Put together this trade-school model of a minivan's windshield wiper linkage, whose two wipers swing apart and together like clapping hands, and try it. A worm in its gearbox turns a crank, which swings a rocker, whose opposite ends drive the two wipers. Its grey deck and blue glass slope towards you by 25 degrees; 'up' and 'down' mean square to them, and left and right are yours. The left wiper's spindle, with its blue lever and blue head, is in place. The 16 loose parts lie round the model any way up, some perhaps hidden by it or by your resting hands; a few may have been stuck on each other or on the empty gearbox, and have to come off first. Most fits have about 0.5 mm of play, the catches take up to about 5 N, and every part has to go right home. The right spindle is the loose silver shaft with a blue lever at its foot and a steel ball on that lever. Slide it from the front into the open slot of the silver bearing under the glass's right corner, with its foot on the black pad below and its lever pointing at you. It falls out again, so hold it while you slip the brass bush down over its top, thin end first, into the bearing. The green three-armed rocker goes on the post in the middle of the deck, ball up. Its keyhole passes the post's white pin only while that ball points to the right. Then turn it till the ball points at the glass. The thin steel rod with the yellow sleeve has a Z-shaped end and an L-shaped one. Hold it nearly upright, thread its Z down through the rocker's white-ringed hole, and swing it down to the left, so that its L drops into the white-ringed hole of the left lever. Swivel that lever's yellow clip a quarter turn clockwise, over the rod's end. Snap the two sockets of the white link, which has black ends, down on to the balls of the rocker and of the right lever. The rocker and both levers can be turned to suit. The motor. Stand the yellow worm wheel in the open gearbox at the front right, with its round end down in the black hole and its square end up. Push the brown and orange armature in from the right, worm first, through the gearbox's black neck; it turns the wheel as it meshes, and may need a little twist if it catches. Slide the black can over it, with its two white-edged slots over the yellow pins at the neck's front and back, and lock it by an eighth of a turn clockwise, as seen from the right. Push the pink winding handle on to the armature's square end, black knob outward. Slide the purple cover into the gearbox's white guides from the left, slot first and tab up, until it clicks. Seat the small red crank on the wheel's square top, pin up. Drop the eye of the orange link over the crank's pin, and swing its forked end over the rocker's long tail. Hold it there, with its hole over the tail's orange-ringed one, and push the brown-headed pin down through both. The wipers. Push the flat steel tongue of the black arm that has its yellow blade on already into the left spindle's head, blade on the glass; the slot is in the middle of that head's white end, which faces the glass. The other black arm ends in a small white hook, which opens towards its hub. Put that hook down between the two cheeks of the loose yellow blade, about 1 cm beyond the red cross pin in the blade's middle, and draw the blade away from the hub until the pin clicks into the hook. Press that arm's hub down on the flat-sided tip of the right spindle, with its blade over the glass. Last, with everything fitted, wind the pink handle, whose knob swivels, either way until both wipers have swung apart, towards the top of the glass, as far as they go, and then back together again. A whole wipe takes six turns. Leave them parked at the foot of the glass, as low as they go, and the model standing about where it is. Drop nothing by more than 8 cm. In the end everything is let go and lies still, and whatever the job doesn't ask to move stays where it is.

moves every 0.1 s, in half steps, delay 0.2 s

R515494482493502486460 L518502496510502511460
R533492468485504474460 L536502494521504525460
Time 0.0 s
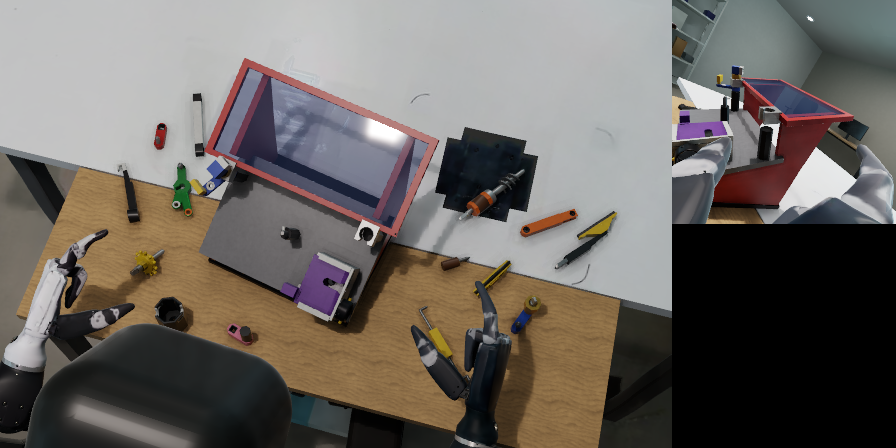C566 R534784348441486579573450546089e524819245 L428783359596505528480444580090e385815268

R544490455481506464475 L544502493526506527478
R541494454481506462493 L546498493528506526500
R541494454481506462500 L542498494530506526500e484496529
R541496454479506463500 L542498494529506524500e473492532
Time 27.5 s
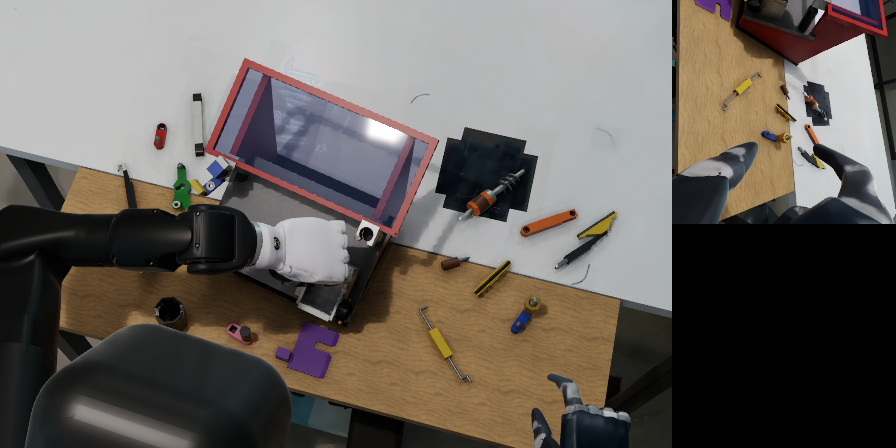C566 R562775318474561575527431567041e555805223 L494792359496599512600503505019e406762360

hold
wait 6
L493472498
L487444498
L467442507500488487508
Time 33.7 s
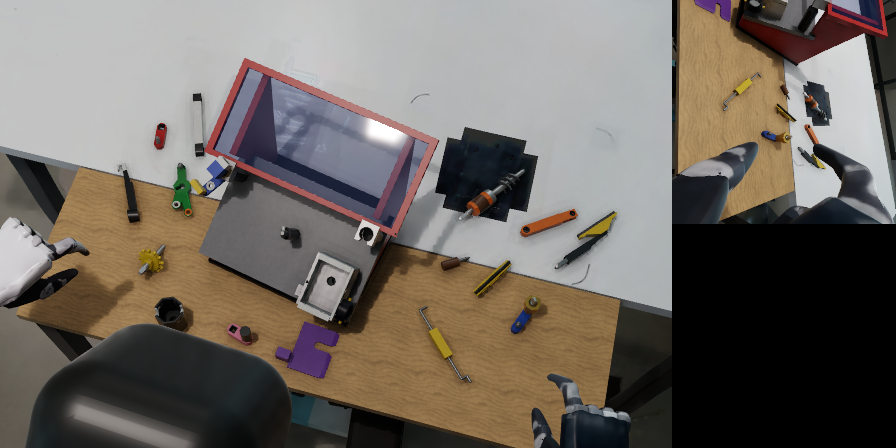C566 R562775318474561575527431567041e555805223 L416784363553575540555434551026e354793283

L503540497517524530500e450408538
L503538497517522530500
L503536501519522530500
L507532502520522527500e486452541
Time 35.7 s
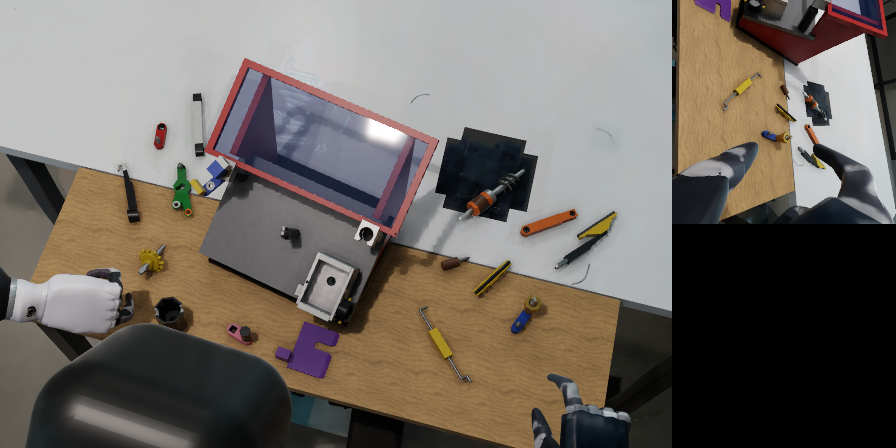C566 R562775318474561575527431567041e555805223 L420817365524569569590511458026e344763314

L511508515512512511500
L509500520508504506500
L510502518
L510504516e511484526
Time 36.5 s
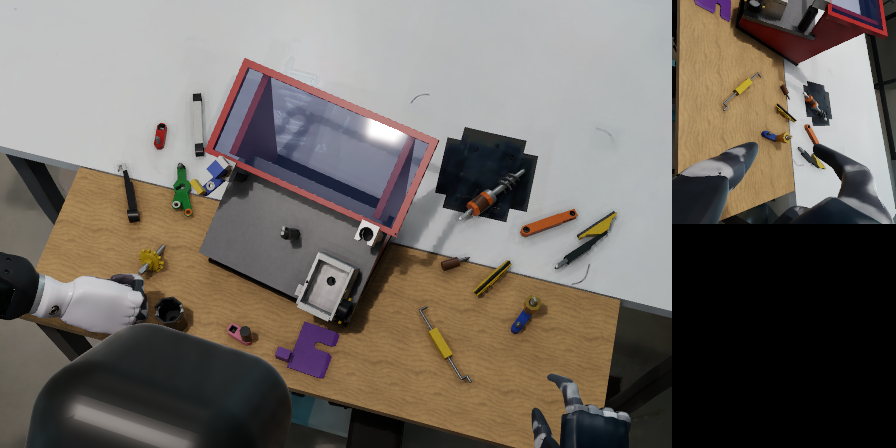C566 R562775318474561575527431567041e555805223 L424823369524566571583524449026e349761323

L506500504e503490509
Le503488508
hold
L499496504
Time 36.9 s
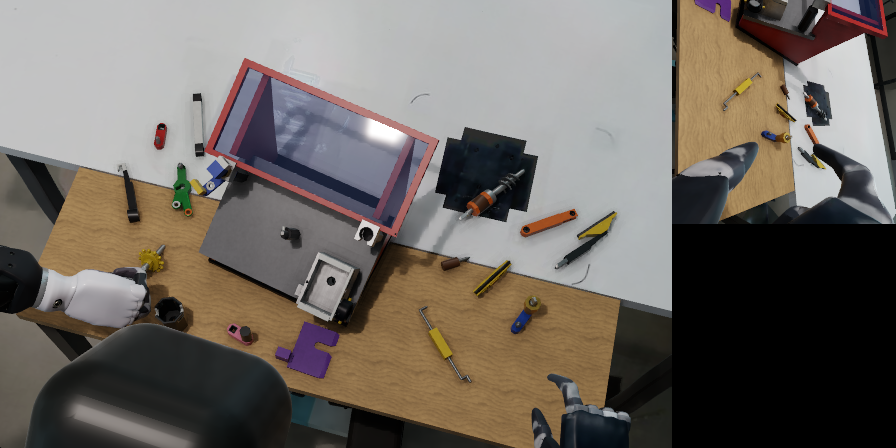C566 R562775318474561575527431567041e555805223 L425823370524566571583524449026e350760325

hold
hold
hold
hold
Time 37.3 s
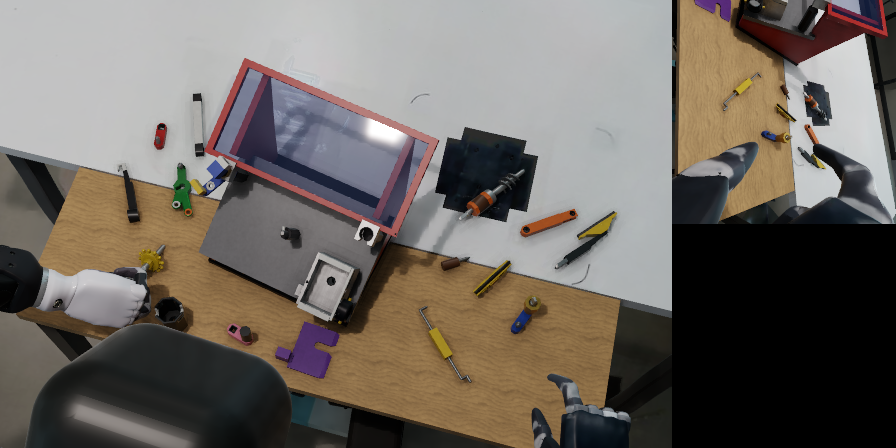C566 R562775318474561575527431567041e555805223 L425823371524565572583525450026e350760325

hold
L504502505
L506504513
L508504516499502498500
L509504514e512490521
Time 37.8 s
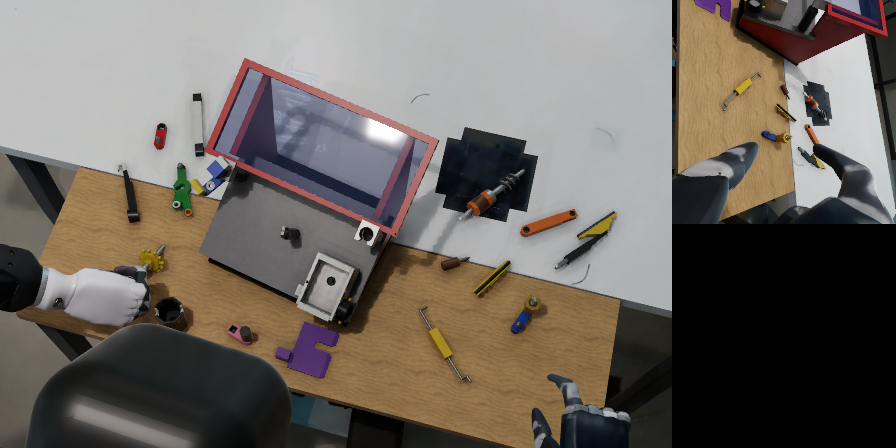C566 R562775318474561575527431567041e555805223 L424823372524565572583525450026e350759326

L508504510e512484521
L508500512
L505498515
L506500511
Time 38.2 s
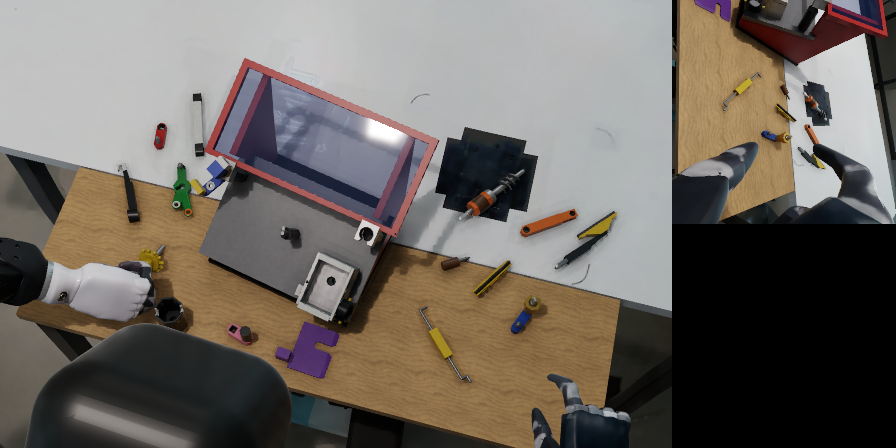C566 R562775318474561575527431567041e555805223 L426824374525565571583524449026e352759329

L506504506
L506504500500504500486e506490513
L504502499500504500486e506488511
L502498499500502500495
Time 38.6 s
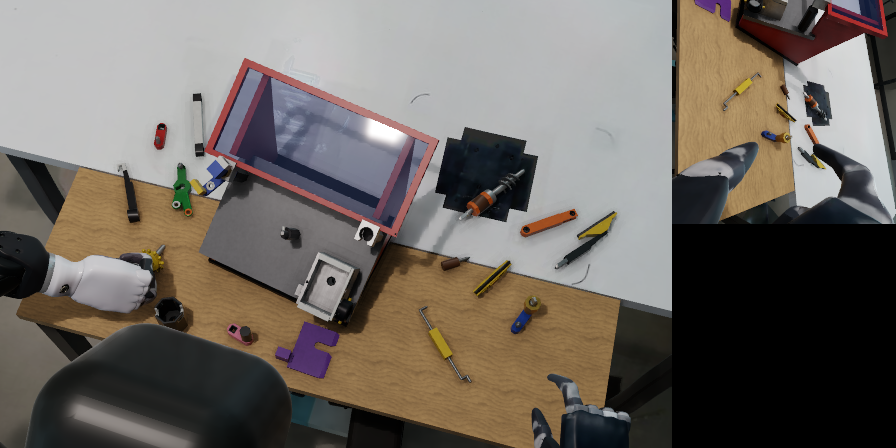C566 R562775318474561575527431567041e555805223 L426824376525565572583525450021e353759330

L501496502
hold
hold
L502500499500500500492
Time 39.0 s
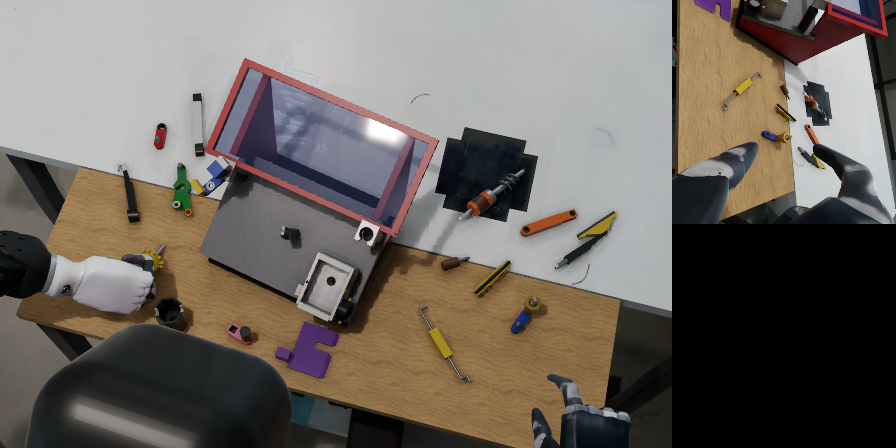C566 R562775318474561575527431567041e555805223 L427824376525565572582525449011e353757331

L502500499500500500492
hold
hold
hold
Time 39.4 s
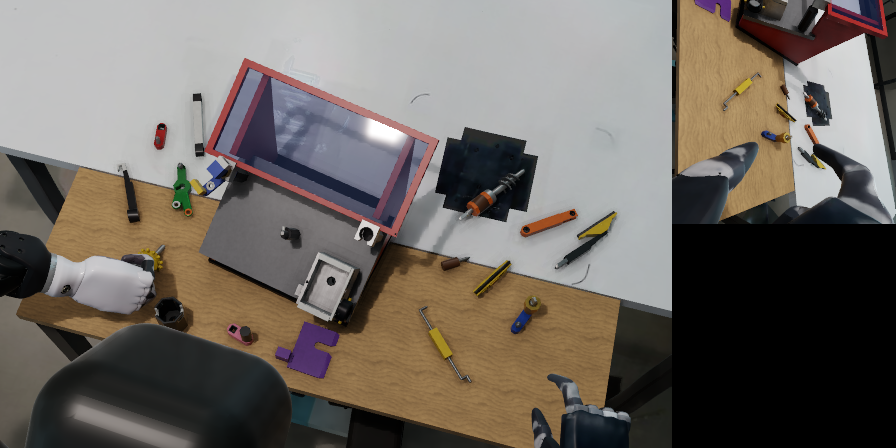C566 R562775318474561575527431567041e555805223 L427824376525565572582525449007e353757331

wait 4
L500470500
L500440500
L514426497499494496497
L530426496495486491497
L547442484487482487497e504468511
L557454476484478484497e510478516
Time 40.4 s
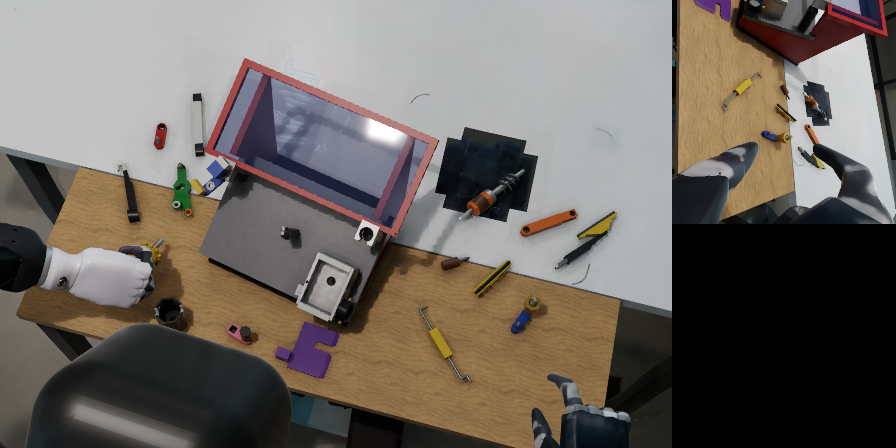C566 R562775318474561575527431567041e555805223 L429814375524567570585521451007e352752331

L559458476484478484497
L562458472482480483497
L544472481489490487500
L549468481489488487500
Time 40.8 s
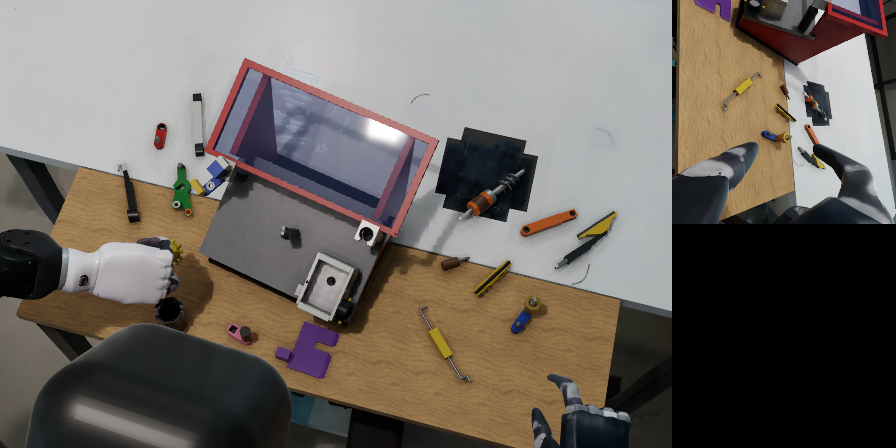C566 R562775318474561575527431567041e555805223 L439806371519574565594506466000e353749333

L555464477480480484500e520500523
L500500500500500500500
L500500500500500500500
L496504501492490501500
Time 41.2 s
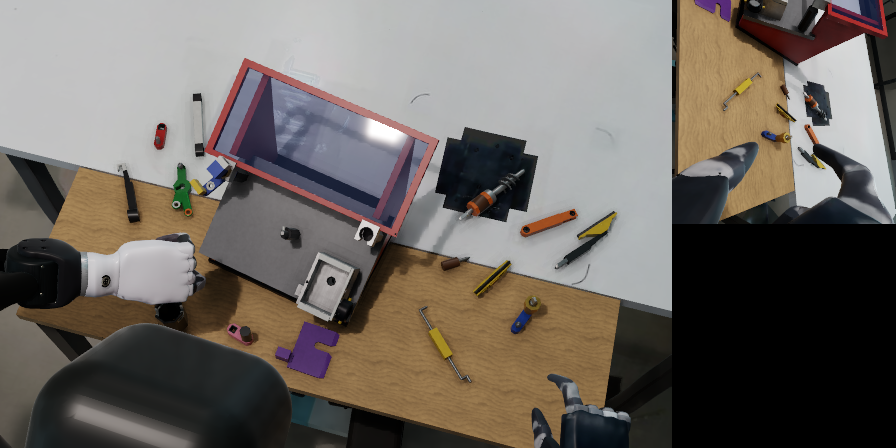C566 R562775318474561575527431567041e555805223 L449799367522576561596494472000e356750336

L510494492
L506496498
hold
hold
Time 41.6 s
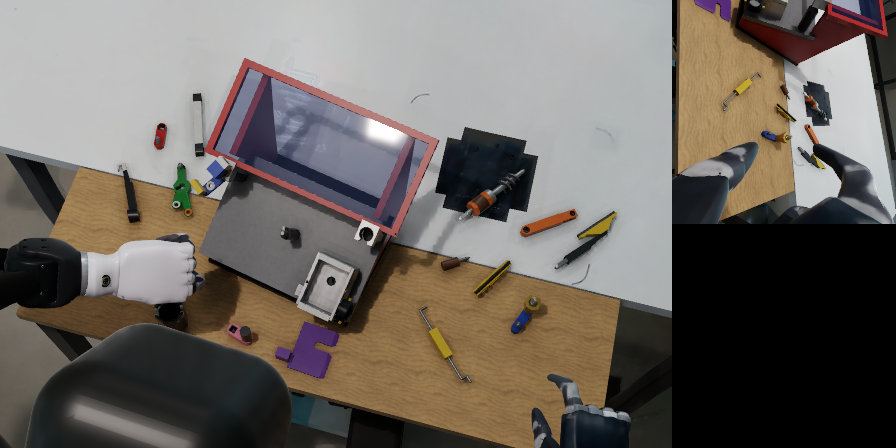C566 R562775318474561575527431567041e555805223 L447800367518579559597495477000e356749336

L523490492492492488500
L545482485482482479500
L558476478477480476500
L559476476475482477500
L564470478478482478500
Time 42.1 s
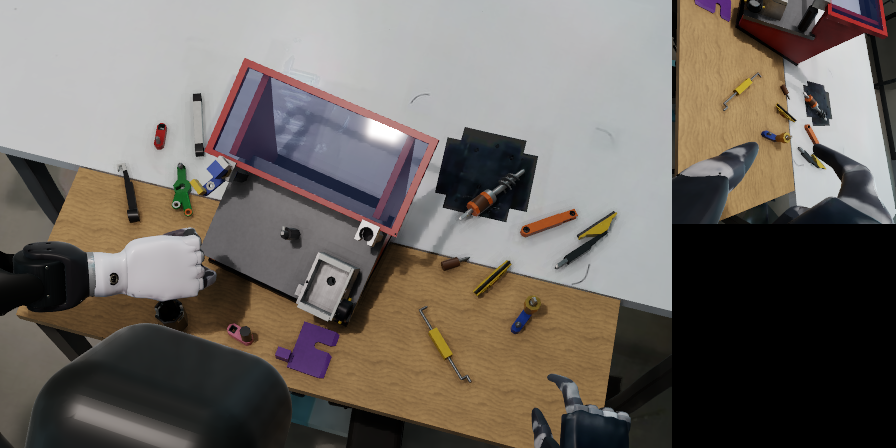C566 R562775318474561575527431567041e555805223 L453797366521581554598484486000e358752338

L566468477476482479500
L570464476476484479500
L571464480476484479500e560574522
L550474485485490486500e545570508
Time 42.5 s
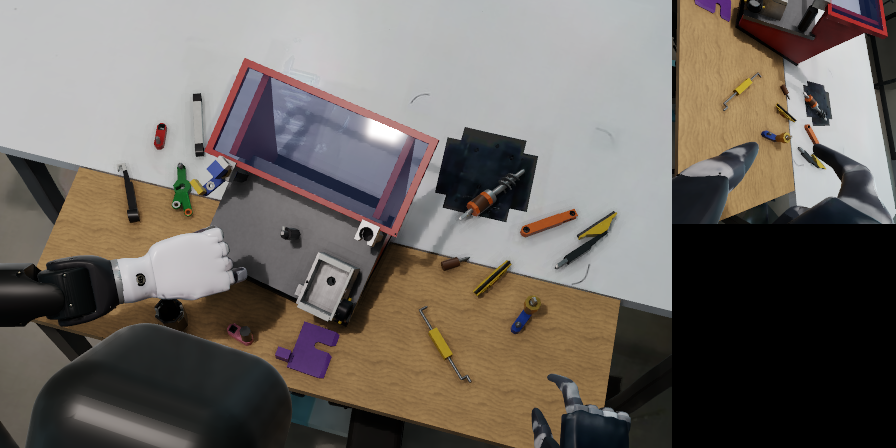C566 R562775318474561575527431567041e555805223 L464792362525587542595469506000e364759342

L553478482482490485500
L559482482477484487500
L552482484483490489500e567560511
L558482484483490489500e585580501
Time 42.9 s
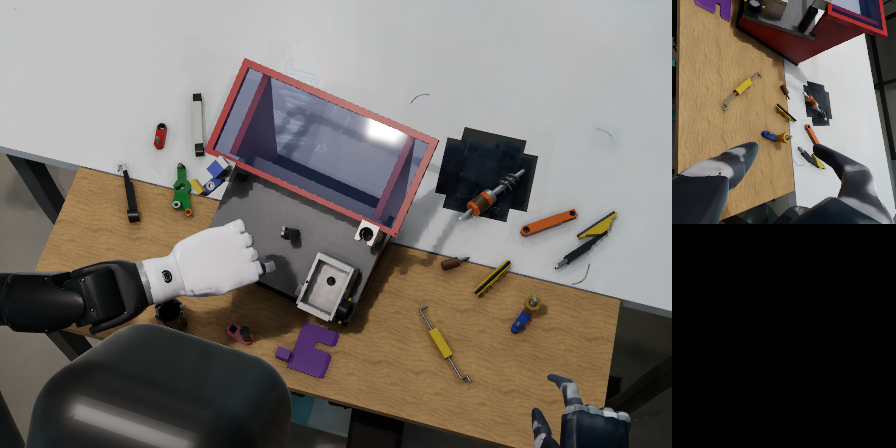C566 R562775318474561575527431567041e555805223 L475787360529590533590463521000e375771345

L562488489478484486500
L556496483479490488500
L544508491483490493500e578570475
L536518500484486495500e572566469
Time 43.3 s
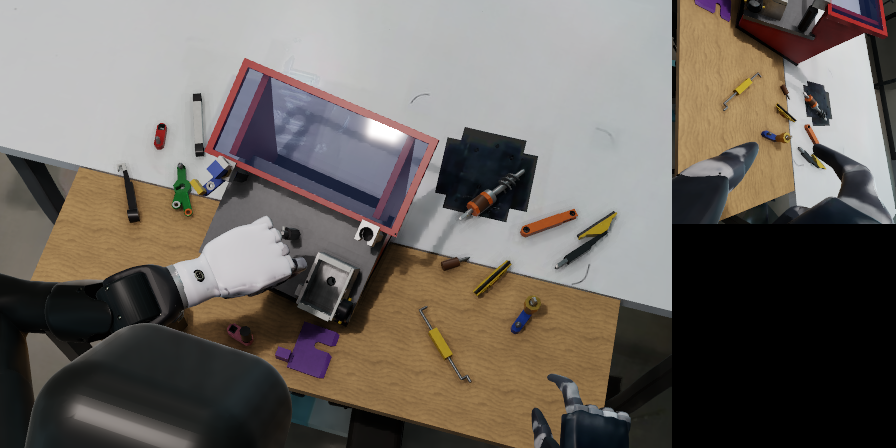C566 R562775318474561575527431567041e555805223 L487784357533591523585460534000e393785346

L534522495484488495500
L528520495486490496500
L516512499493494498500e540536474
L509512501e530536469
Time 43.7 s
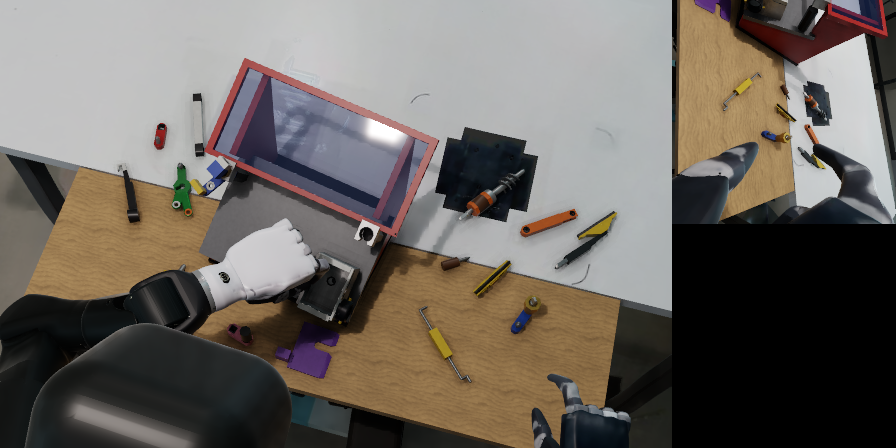C566 R562775318474561575527431567041e555805223 L493787357534593518581462545000e404794341

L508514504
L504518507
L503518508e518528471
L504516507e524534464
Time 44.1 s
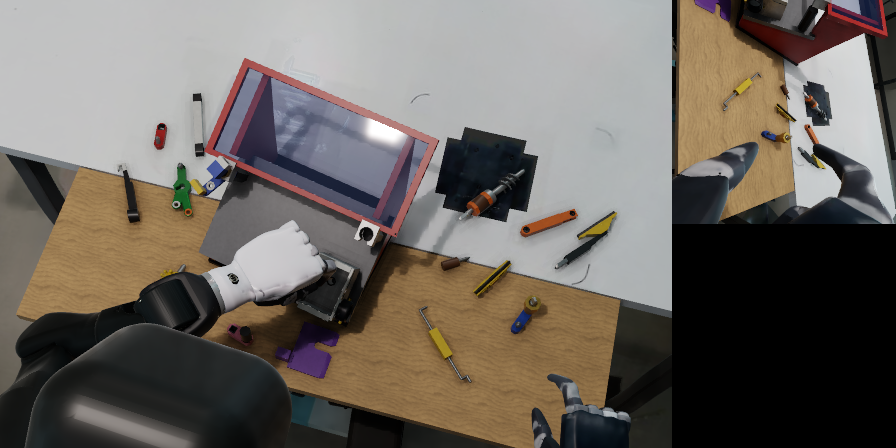C566 R562775318474561575527431567041e555805223 L494789358534593516580463547000e408799338

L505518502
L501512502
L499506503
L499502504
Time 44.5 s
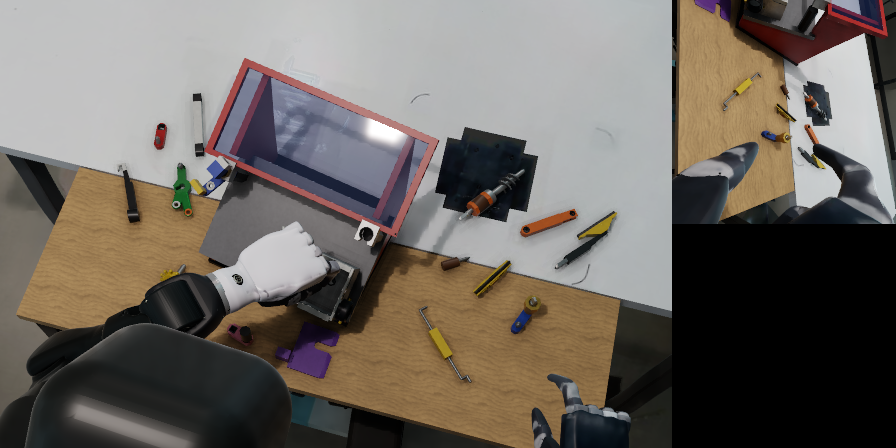C566 R562775318474561575527431567041e555805223 L495791358534593516580463547000e411803334

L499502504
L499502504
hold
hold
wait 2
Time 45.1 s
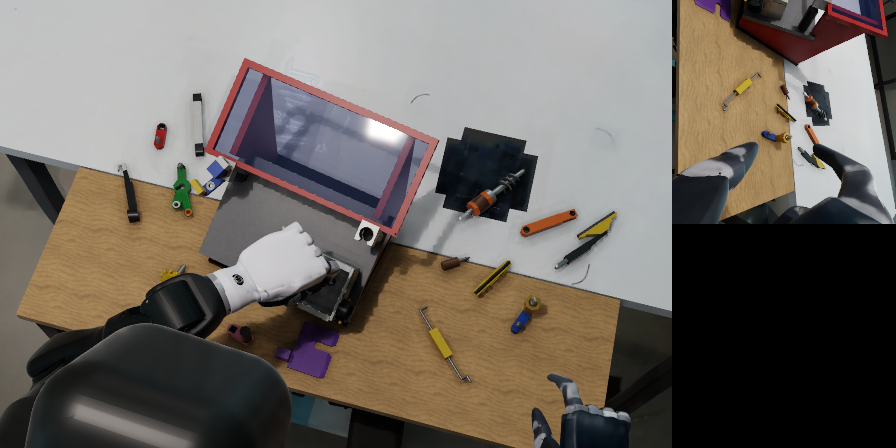C566 R562775318474561575527431567041e555805223 L495792358534593516580463547000e411804333

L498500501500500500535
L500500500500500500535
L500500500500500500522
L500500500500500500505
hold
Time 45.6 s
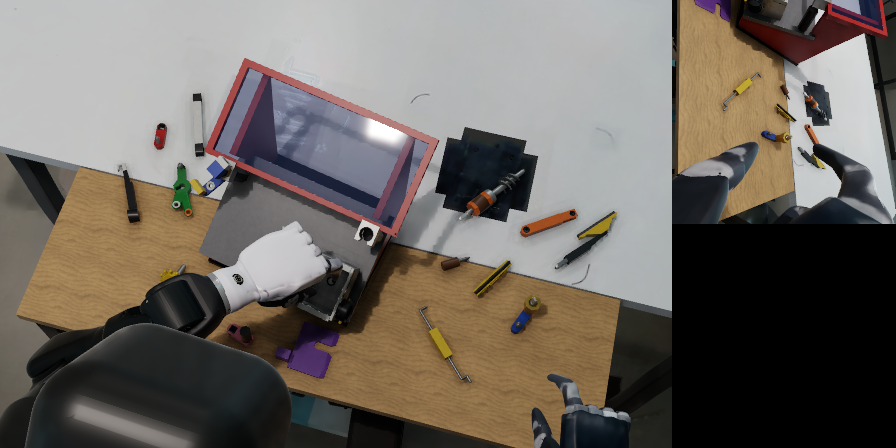C566 R562775318474561575527431567041e555805223 L495792359534593516580463547028e411804333

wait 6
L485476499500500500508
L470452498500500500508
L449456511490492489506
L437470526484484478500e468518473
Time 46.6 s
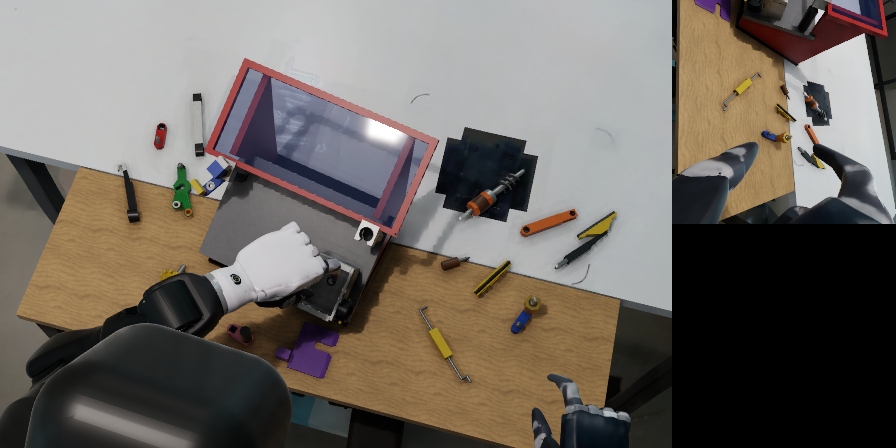C566 R562775318474561575527431567041e555805223 L493790358533593515580464548032e410804333

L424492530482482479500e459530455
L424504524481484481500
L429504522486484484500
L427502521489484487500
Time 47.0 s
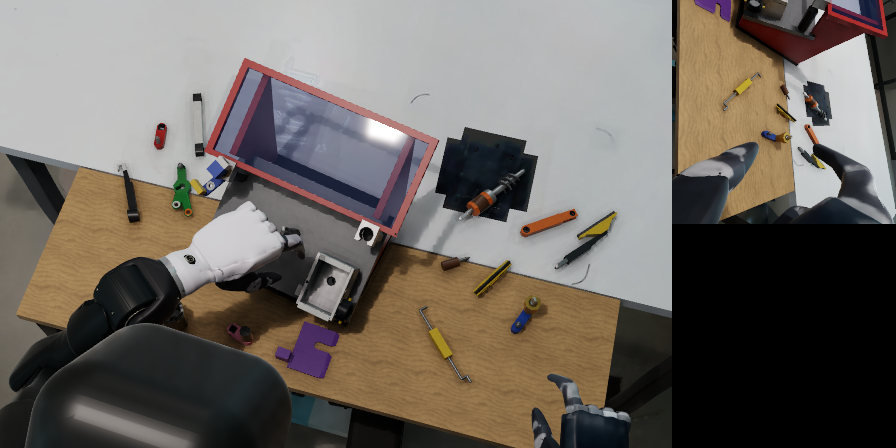C566 R562775318474561575527431567041e555805223 L482784362544589510571459557034e404805330

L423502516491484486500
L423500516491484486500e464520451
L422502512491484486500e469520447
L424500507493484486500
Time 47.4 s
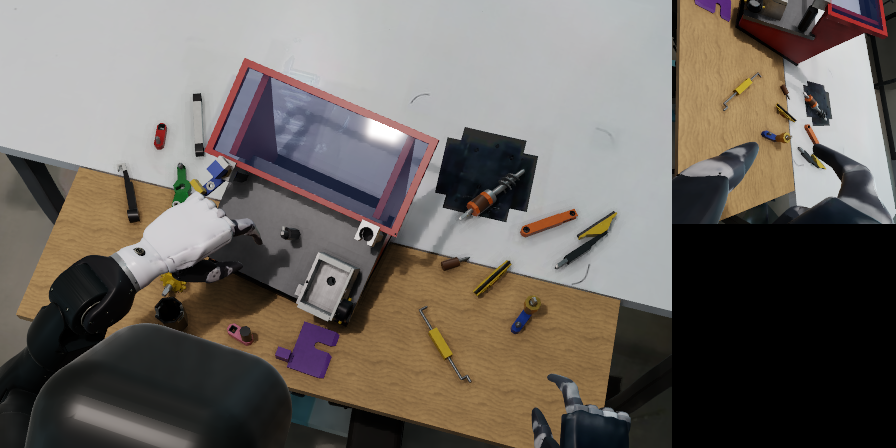C566 R562775318474561575527431567041e555805223 L468783367553584509560456567034e394807323

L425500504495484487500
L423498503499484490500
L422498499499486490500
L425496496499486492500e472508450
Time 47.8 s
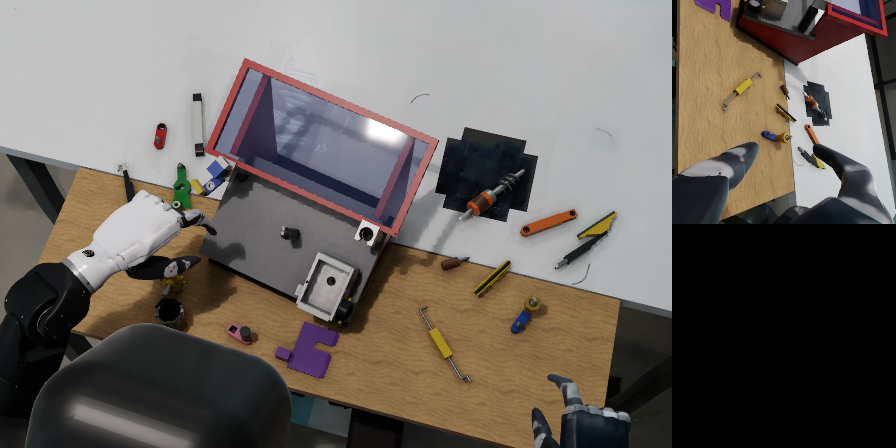C566 R562775318474561575527431567041e555805223 L452782369561578513546452575034e387810312

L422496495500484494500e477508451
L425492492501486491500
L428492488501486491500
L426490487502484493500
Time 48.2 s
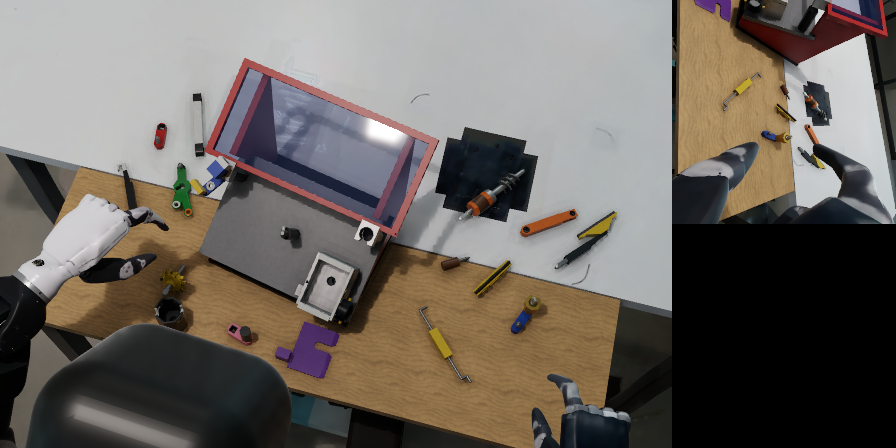C566 R562775318474561575527431567041e555805223 L438780369565574519535449578034e381811303

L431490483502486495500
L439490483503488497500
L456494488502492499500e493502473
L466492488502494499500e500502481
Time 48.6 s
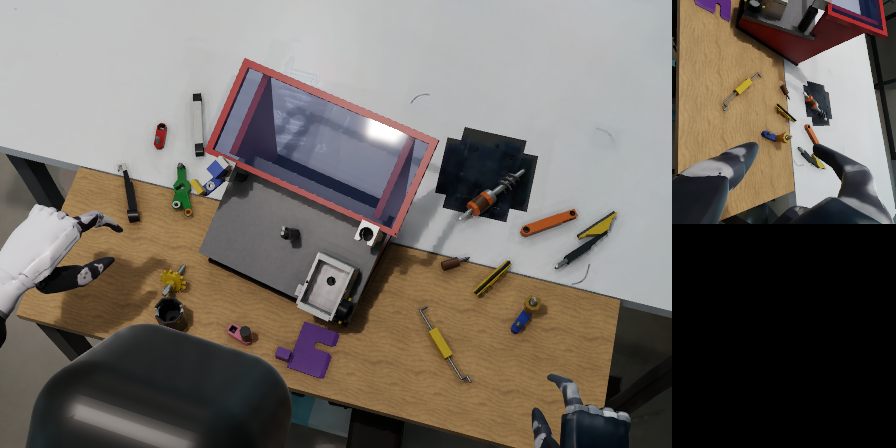C566 R562775318474561575527431567041e555805223 L425777366566570527524446580034e377811295

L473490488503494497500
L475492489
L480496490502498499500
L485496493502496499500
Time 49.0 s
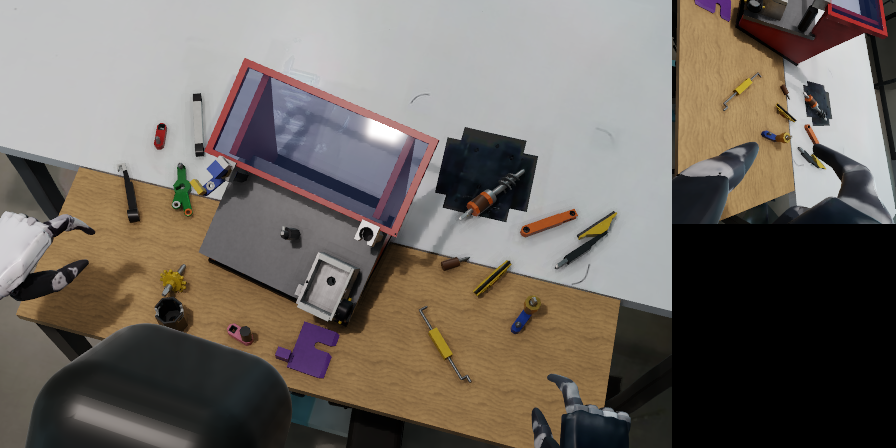C566 R562775318474561575527431567041e555805223 L419776365565569531521444580034e375811291

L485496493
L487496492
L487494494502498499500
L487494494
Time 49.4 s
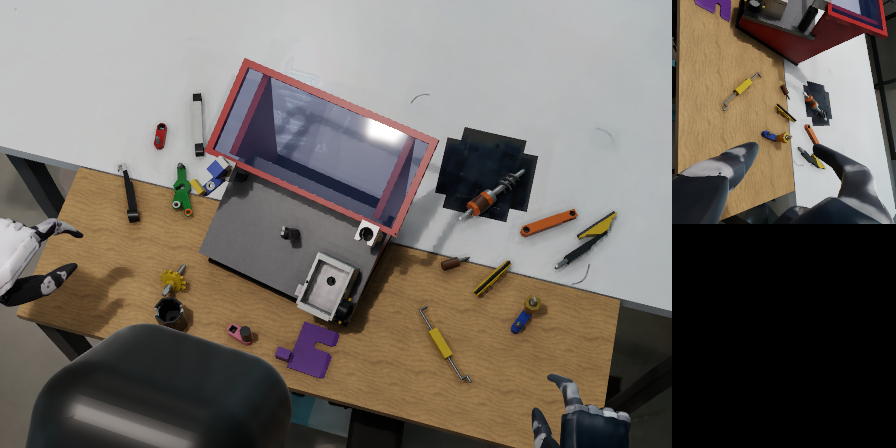C566 R562775318474561575527431567041e555805223 L416775364565568533519443580034e374811288

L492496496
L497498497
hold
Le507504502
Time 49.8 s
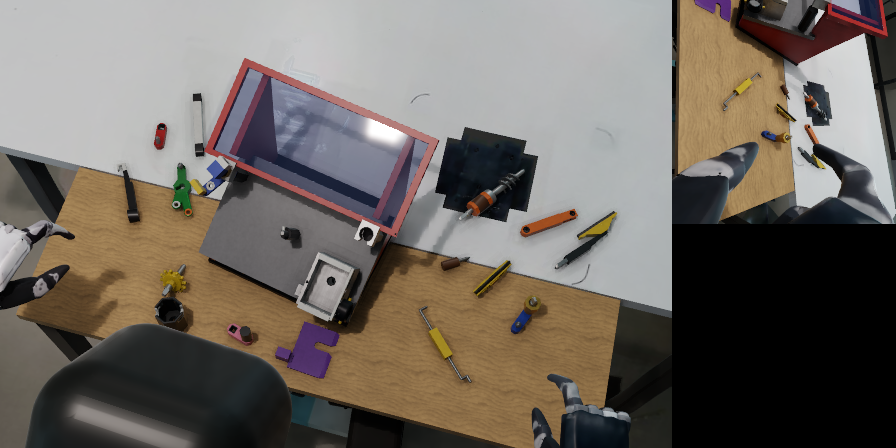C566 R562775318474561575527431567041e555805223 L414775363565568535518443580034e374810287

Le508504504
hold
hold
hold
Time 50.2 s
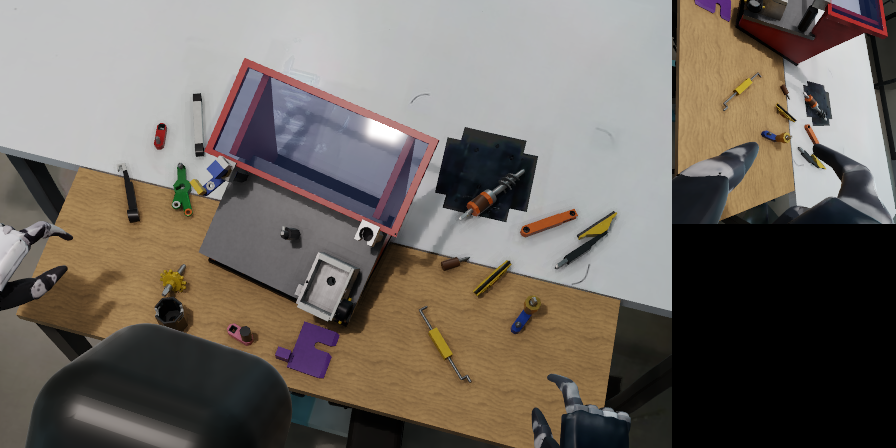C566 R562775318474561575527431567041e555805223 L413775363564568535518443580034e374810287

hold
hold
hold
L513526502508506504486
